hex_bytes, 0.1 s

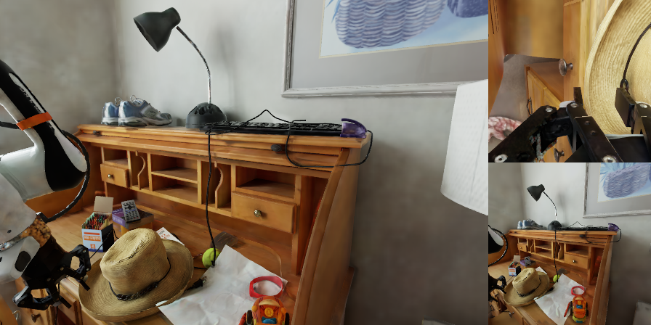R -374 396 471, 17 91 37, 50 -40 77, 39. Camera 470, 0 19 98, 100 -1 0

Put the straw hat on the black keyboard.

7FF7E78728008008008F2
